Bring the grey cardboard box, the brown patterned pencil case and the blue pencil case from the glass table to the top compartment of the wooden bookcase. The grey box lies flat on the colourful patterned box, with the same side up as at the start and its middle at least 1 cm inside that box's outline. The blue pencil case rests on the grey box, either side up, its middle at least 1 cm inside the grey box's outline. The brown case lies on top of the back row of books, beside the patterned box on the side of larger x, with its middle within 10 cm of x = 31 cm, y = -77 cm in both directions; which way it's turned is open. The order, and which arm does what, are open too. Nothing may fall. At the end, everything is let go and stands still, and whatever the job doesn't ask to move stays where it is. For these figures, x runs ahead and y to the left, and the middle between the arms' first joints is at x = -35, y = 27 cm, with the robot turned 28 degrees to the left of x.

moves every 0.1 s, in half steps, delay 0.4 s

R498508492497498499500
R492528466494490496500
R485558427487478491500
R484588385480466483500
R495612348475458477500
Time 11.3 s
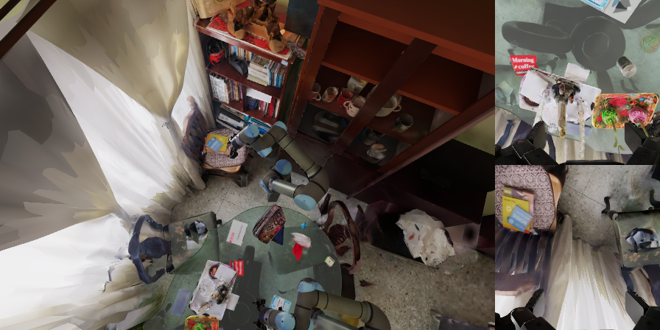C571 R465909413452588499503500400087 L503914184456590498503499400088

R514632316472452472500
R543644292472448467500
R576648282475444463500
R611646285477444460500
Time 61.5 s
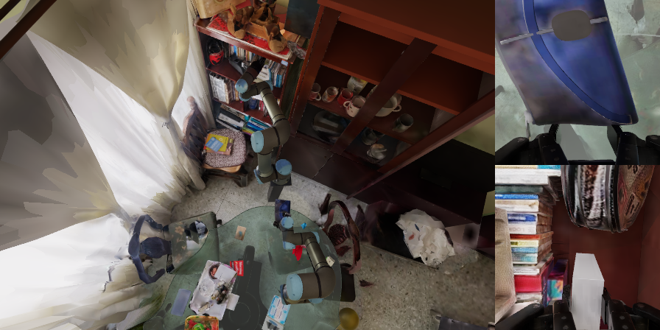C571 R530860564553501585501400501032 L558999304500600500593500463055

R510500520 L498490496
R509500518498502501490 L495480491
R514500522 L493470486
R515498521 L492468484
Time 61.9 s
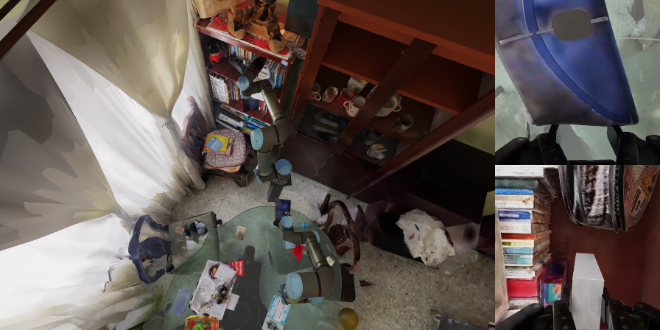C571 R532860569554501584501400501032 L558999305500600500593500463055

R513500516 L494474488
R507502514 L495476487
R505506511 L495476485
R506508512498500501490 L494472483
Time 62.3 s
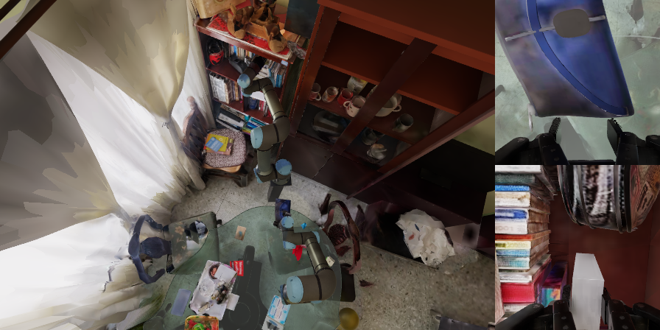C571 R534860572554502584501400502032 L557999303500600500593500463055

R507508510 L493472481
R505510511 L493472481
R504506507498502501490 L494480488
R503506505 L494482488500498500515
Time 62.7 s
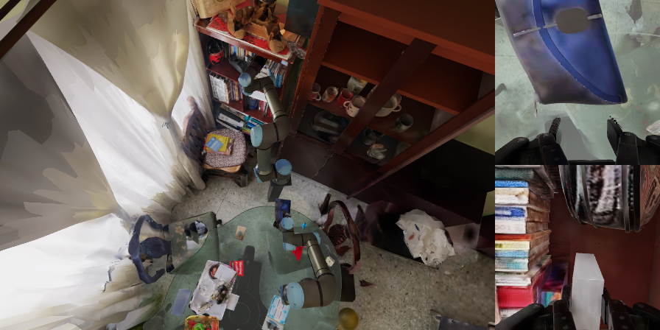C571 R535861574554502584501400502032 L556999301500600500593500463055

R502506504496500502490 L493480486500498500515
R502508504 L492470484500498500515
R503510505496500502490 L492470484
R504508504 L492470484
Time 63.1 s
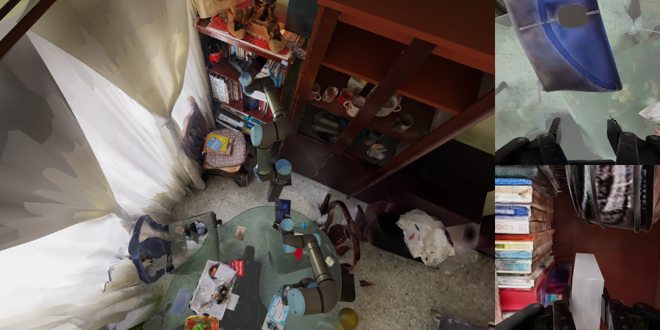C571 R536863576555504584502400503032 L555999298500600500593500463055

R504508504496500502490 L493472481
R504508503 L494478488
R503506501498500501514 L494478488502500499513
R501506502498502501514 L494476488502500499513
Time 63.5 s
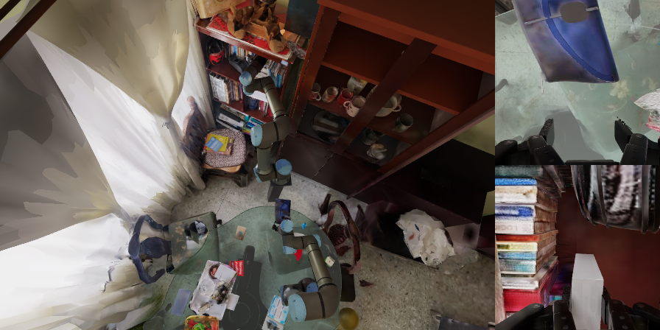C571 R536864577554505584503400505032 L554996295500600500593500464070

R501504502498502501514 L494470483502500499513
R499502503500500500510 L494472483
R500498500 L494472483
L494472483
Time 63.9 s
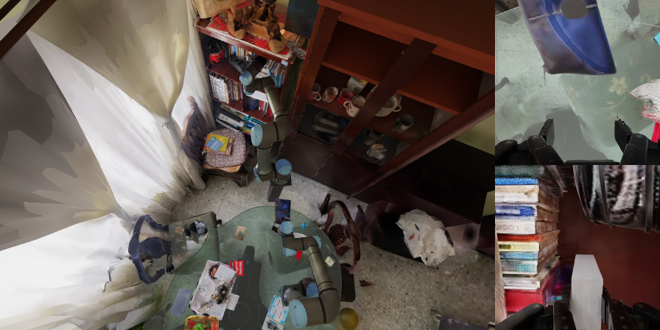C571 R537865577554506584504400505034 L553992293500600500593500464075

L495478487
R500502500500500500509 L494478488500500500505
R500502500500500500509 L493476486500500500505
R500502500500500500509 L492470484500500500505
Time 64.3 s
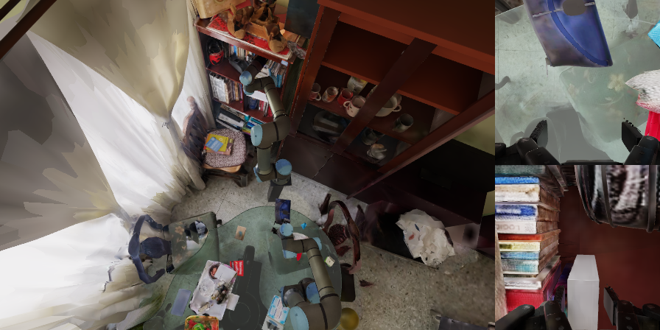C571 R537865577555507584504400505046 L552987290500600500593500464083

L493470481
L494472483
L493472481
L494478488
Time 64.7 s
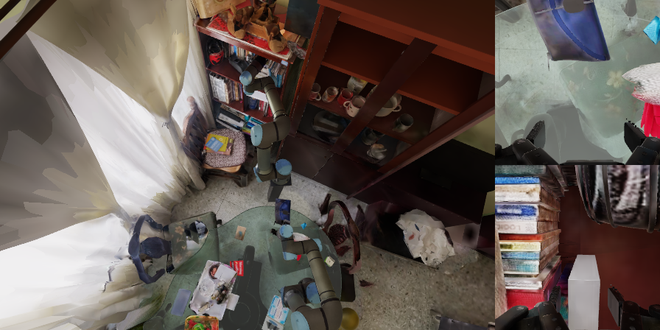C571 R537865577555507584504400505055 L551983287500600500593500464088

R496500493 L494478488
R490500485 L494476488
R486498478 L492470484
R485494474 L491470482
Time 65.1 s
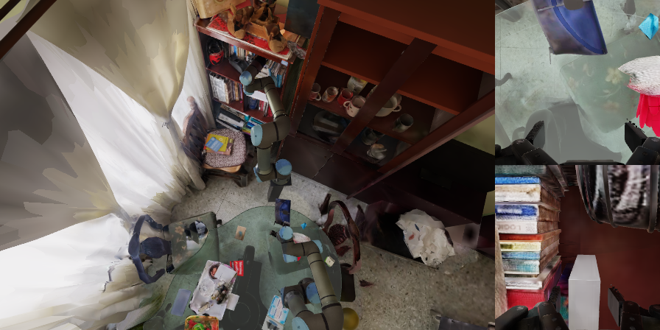C571 R537865577555507584504400505055 L550978284500600500593500464088

R490496480 L494478488
R487496480 L496490493
R486496476
R482494469
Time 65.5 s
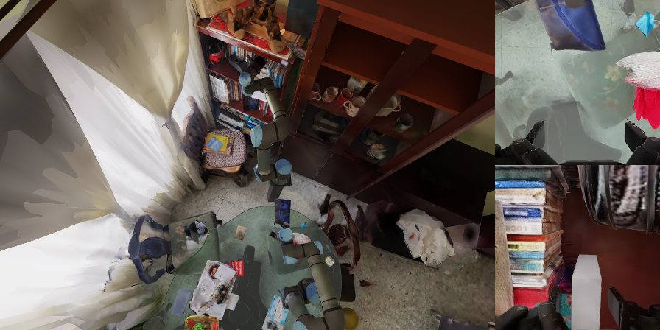C571 R536866575555507584503400506055 L549974282500600500593500464088

R487494475
R487494475500496500500
R485494474
R482492469498494501500
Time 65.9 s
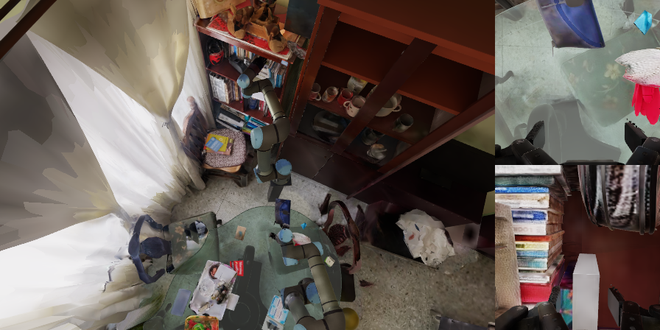C571 R533866571555507584503400506055 L548971280500600500593500464088

R481492471498494501500
R488494477
R486494478
R486492476501496502500
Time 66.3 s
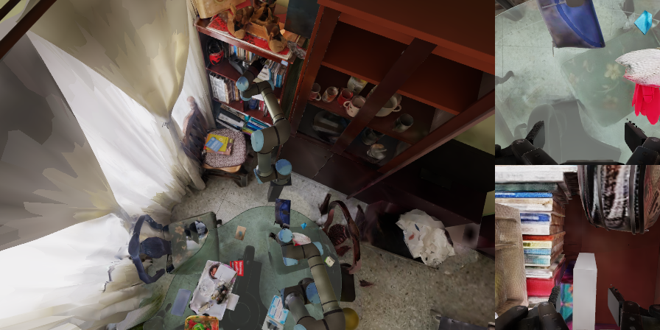C571 R530865567553507584503400506055 L548971280500600500593500464088

R482492469501494502500
R482492469500494500500
R486494476
R486494478498496501500
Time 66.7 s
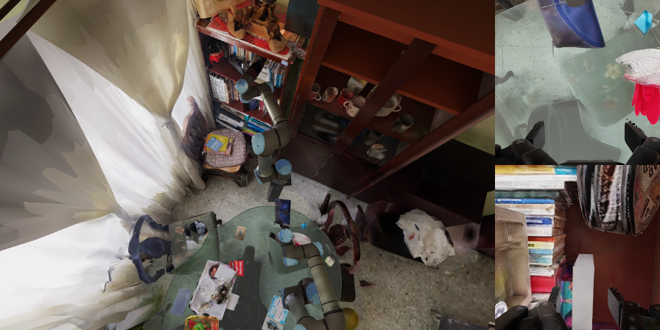C571 R528865563551508586504400507055 L548971280500600500593500464088

R487494475
R483492471499494503500
R482492469500494500500
R486494478
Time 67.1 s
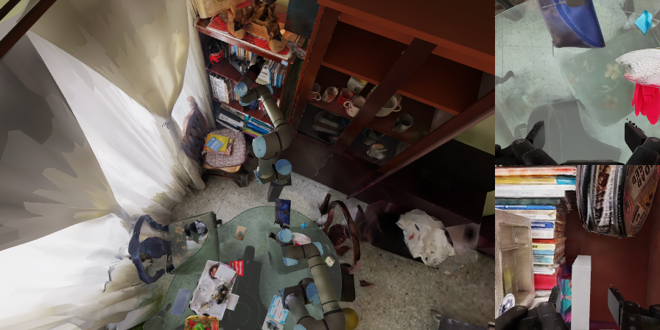C571 R525864558548508587503400507055 L548971280500600500593500464088

R486494476500496500500
R486494476500496500500
R484492468500494500500
R483492471498494501500
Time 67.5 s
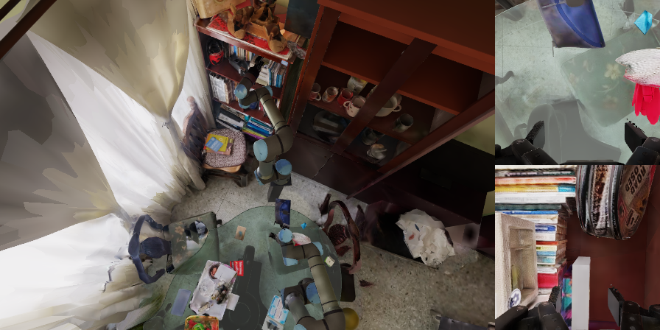C571 R522863554546509588504400508055 L548971280500600500593500464088

R486494478
R487494480498496501500
R490492480
R488490477498496501500
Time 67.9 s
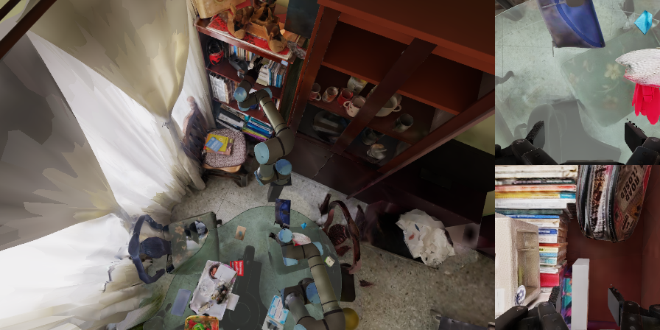C571 R519863549543509590504400509055 L548971280500600500593500464088

R488492481498496501500
R490492480
R490492485500496500500
R492492484
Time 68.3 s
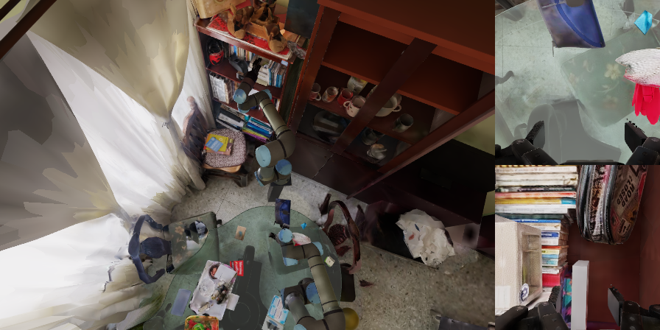C571 R517862546541511591504401510055 L548971280500600500593500464088

R495496491
R495496491498498501500
R495494491
R495492489496496502500
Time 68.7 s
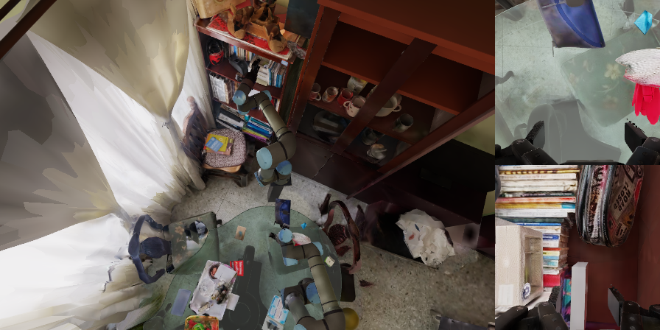C571 R515861543539511592504401511055 L548971280500600500593500464088

R495492489
R495490491
R496492493
R496492493
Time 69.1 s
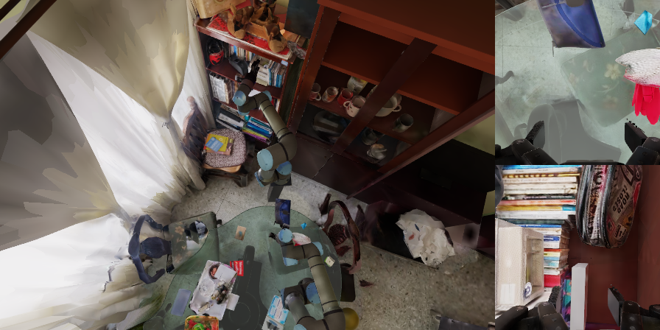C571 R514860541538512592504401512055 L548971280500600500593500464088

R499492494499498503500
R498492492
R497490495
R497492495
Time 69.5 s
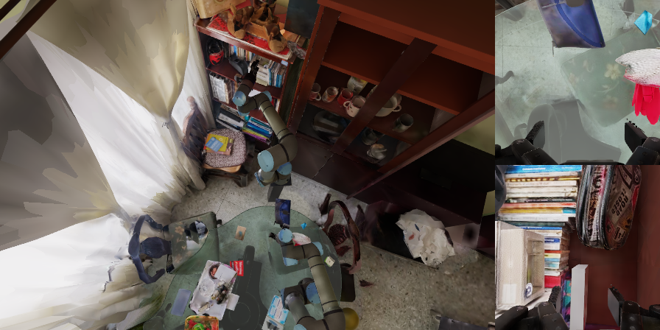C571 R513859540536513592504401513055 L548971280500600500593500464088

R497492495
R497496495498498501500
R497494495
R499492494
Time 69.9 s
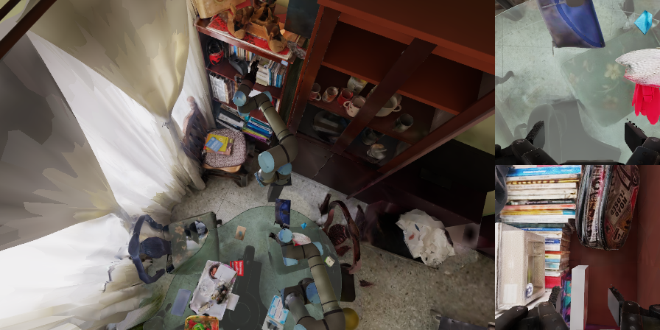C571 R513859539535514592505401513055 L548971280500600500593500464088

R499492494
R498492492
R496492493
R500494496
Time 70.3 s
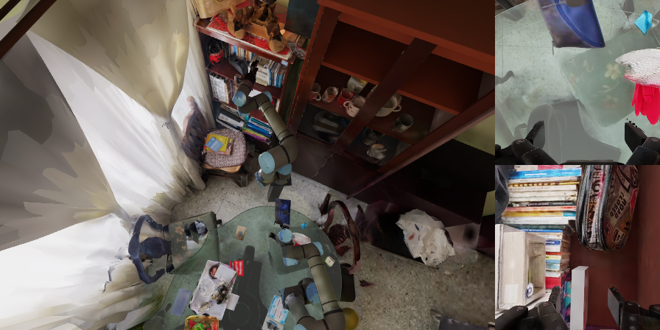C571 R512858539535515593505401514055 L548971280500600500593500464088

R501494497
R501496497
R501496497
R501496497
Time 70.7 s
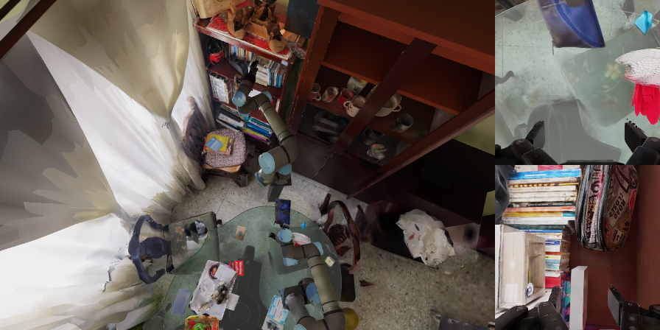C571 R512858538535515593505401514055 L548971280500600500593500464088

R501496497
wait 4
R493502499498498501500
R478510496495496503500
R453522488490492507500
R429534475488488511500
R409546463482486514500
R393556449479484515500
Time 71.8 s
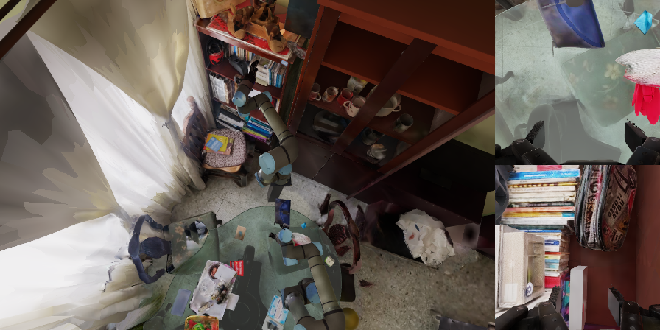C571 R511858538534516593506401515055 L548971280500600500593500464088

R383566434472484516500
R379572416472484516500
R381578399470486515500
R388582382469488514500
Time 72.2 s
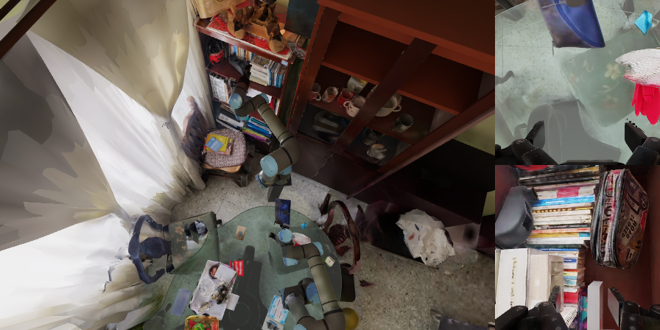C571 R499864533526526593511404524055 L548971280500600500593500464088

R400584369467492510500
R414578357468494507500
R431576351468496503500
R450570348471498501500
